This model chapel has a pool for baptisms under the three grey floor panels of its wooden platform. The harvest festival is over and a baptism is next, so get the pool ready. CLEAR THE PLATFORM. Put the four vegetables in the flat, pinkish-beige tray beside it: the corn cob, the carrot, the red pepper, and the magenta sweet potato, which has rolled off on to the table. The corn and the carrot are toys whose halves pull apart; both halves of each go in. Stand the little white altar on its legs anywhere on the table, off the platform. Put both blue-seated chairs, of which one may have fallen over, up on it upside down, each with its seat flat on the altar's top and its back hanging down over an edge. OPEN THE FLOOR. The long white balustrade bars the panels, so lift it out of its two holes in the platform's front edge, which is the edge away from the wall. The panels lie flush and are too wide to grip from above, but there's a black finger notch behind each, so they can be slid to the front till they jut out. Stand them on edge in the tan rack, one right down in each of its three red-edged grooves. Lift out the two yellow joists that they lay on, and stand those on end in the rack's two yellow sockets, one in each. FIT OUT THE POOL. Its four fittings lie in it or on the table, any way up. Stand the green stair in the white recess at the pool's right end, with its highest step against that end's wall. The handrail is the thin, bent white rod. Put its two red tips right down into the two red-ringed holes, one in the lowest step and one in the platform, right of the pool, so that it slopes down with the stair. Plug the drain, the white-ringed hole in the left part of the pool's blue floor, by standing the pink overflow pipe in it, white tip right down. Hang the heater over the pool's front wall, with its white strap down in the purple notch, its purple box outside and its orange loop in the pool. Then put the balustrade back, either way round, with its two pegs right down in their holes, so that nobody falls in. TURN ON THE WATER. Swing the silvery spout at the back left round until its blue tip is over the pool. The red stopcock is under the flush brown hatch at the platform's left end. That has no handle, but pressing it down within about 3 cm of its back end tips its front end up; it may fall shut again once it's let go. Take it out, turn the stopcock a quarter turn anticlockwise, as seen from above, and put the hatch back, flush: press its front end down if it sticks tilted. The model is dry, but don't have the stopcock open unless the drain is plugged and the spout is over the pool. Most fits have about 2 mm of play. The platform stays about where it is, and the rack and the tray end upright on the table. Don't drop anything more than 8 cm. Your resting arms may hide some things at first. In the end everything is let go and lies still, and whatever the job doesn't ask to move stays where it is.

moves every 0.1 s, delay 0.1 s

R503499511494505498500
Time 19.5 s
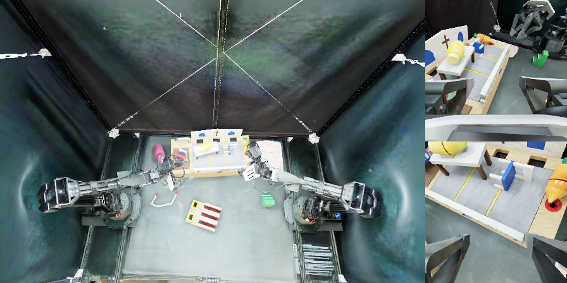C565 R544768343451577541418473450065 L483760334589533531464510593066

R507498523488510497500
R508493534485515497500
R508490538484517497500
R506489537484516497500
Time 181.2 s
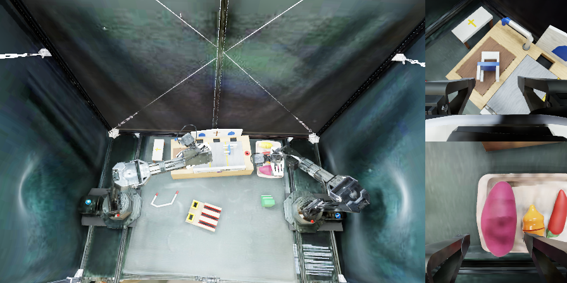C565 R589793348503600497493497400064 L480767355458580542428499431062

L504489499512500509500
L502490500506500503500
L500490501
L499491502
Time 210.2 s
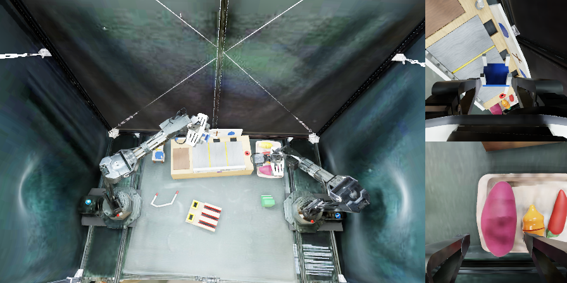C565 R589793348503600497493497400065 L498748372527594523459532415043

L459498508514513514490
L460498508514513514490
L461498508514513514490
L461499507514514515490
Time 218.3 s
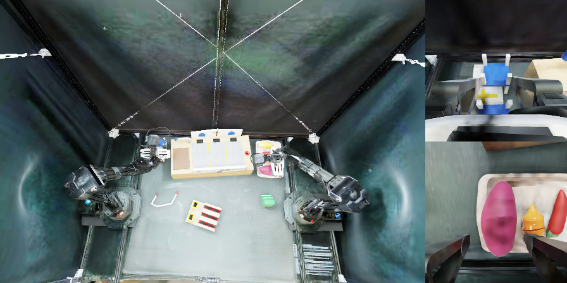C565 R589793348503600497493497400065 L437789380507559580400504505044

L494507500499500504490
L495506500499500503490
L495506501499500503490
L495506501499500503490
L495506501499500503490
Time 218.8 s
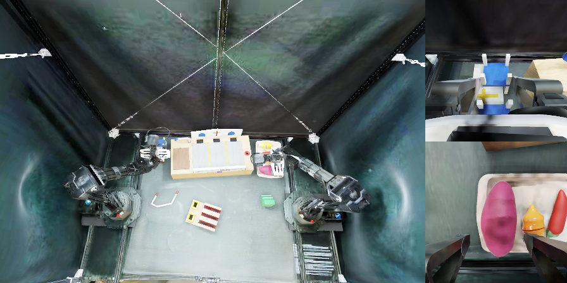C565 R589793348503600497493497400065 L437789380506560580400505505044

L494506501500500504490
L494506501500500504518
L494506501499500503518
L495507500499500503516
L494506500499499503500
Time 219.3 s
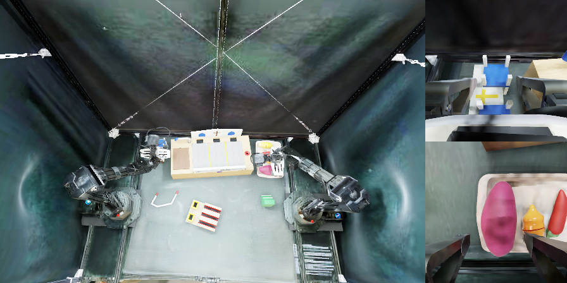C565 R589793348503600497493497400065 L437789380507559580400504505059

L494506500499499503500
L494506501499499504500
L495506501500500504500
L495494485500500503500
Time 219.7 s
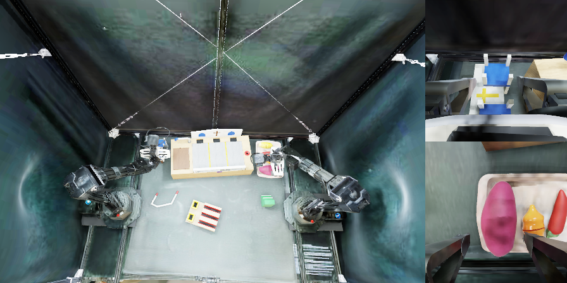C565 R589793348503600497493497400065 L437789380506560580400504504060

L496481470500500503500
L497469461
L497463462
L508468473496506505500
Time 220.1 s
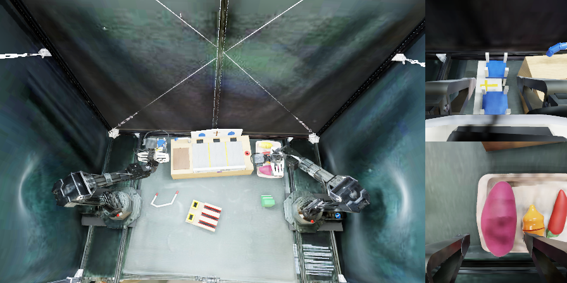C565 R589793348503600497493497400065 L437780371506559581400503505060

L522475482493512508500
L535484489492516508500
L540491490492518509500
L543497490491519509494
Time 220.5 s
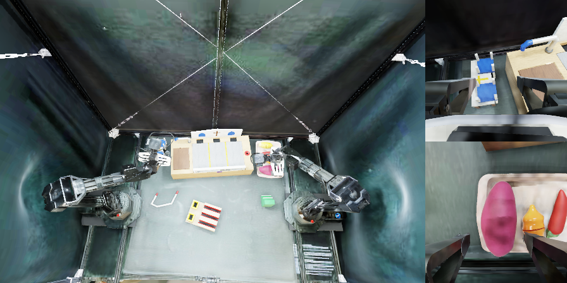C565 R589793348503600497493497400065 L444772364512566574402496520060

L543499490491520509494
L543500490491520509494
L544500490491519509500
L545500490492519509500
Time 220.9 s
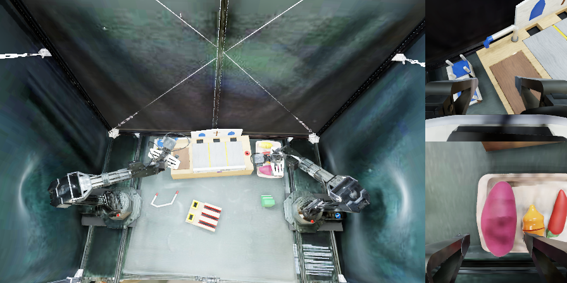C565 R589793348503600497493497400065 L459770360522575562411489544054

L544499490492520509500
L543499490491520509495
L544499490491519509495
L544500489491519508495
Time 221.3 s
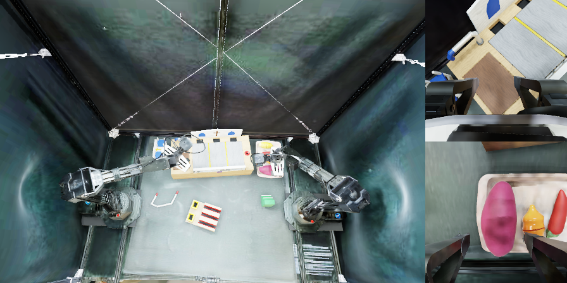C565 R589793348503600497493497400065 L473769356527584548426486566050

L544500489491519508500
L543499490491519509500
L543499490491519509500
L543499489491520509500
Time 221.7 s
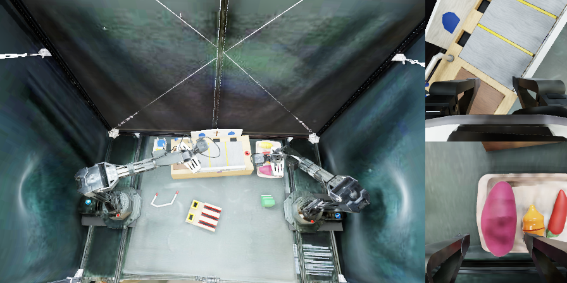C565 R589793348503600497493497400065 L488769352527591531445488583047

L543498488491520508500
L543498489492520508494
L543497489492520508494
L529499493494513505500
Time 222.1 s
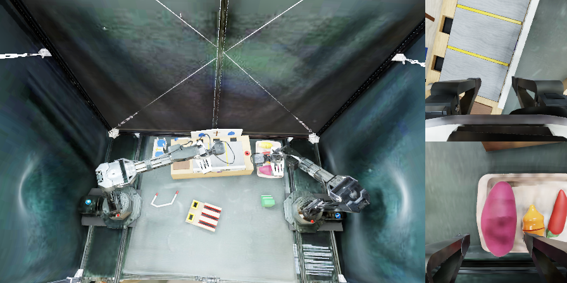C565 R589793348503600497493497400065 L503768348523596514468493594043

L526498493495511505500
L525497495495511505500
L526498494495512505500
L517499495497509503500
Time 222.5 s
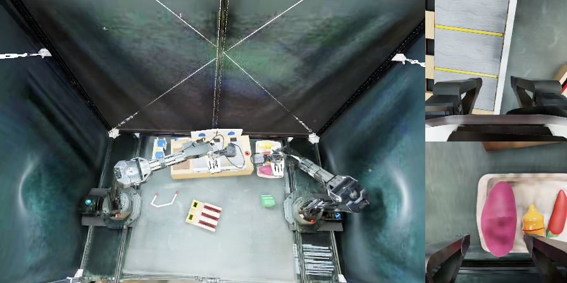C565 R589793348503600497493497400065 L512767346517598504482499598042

L511505497498506501500
L508508500499504500500
L508510501
L507508501500502500500
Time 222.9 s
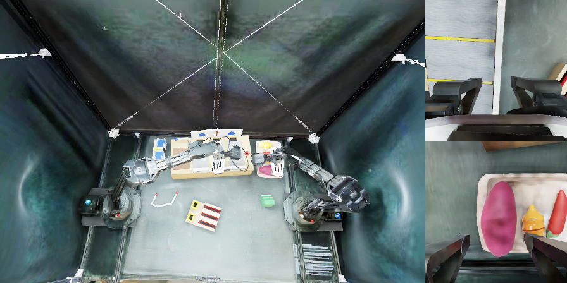C565 R589793348503600497493497400065 L516770345515599500488502599042

L506508501500503500500
L507507500500503500500
L507507499
L507507499500503500500
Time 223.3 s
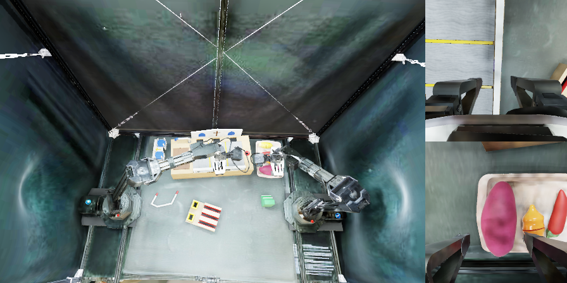C565 R589793348503600497493497400065 L517773345514599499490502599042

L505504500
L504501501
L503499501
L502499502
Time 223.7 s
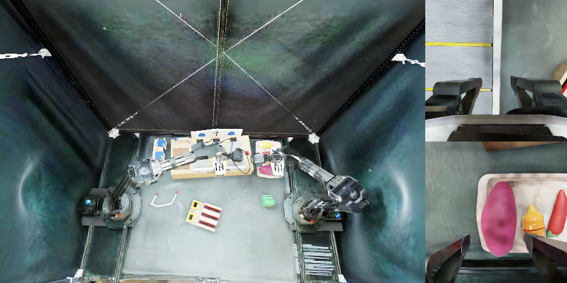C565 R589793348503600497493497400065 L518774344513599499492502600042

L502499501
L503499501
L502499501
L502499501
L502499501
L502499501
L502499501
L502499501
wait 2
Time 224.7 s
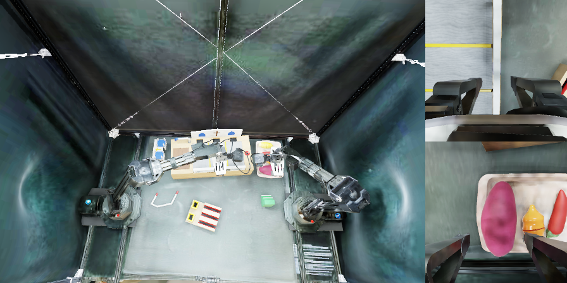C565 R589793348503600497493497400065 L518774344514599499492502600042

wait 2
L501508500
L501515500
L500519500
L499515499
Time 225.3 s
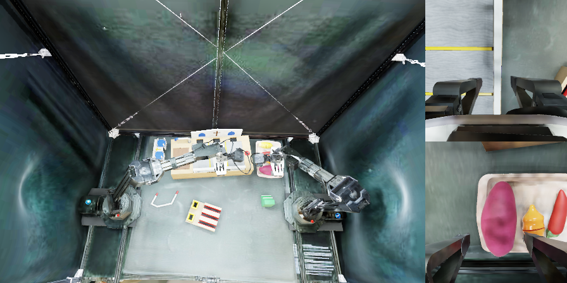C565 R589793348503600497493497400065 L519776345515599499493502600042

L498513499
L498512499
L498514499
L497513498
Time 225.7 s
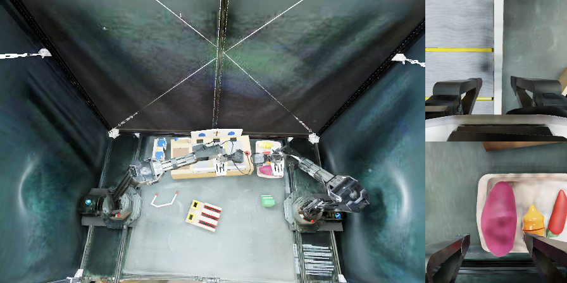C565 R589793348503600497493497400065 L520779345515599499493502600042

L497512499
L498512499
L498510498
L497509498
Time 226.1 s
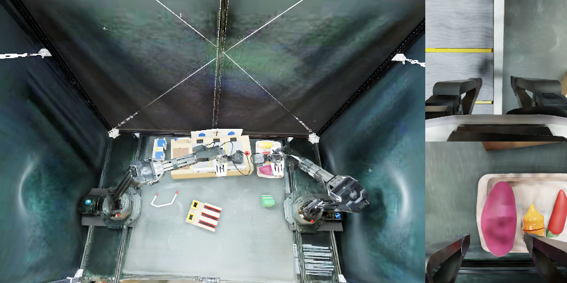C565 R589793348503600497493497400065 L520782345515599499493502600042

L497506498
L497504498
L497504498
L496504499
L497504498
L497504498
L497504498
L497504498
L497503498
L497504498
L497503498
L497503498
L497503498
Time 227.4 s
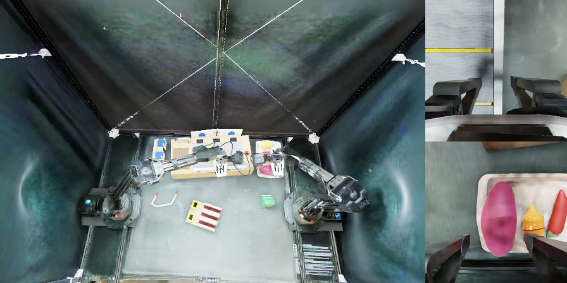C565 R589793348503600497493497400065 L520783345515599499493502600042

L498503499
L499502499
hold
hold
L499500499500500500460
